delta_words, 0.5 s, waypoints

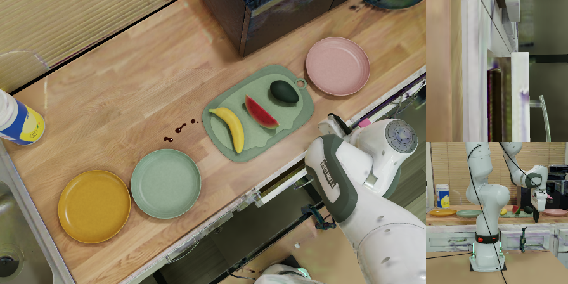R 338 976 215, -8 99 11, 56 14 -82, 35. Camera 991, 0 97 25, 100 0 0

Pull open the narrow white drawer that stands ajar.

R right 1 down 60 away 2 tipaway 0 close 1
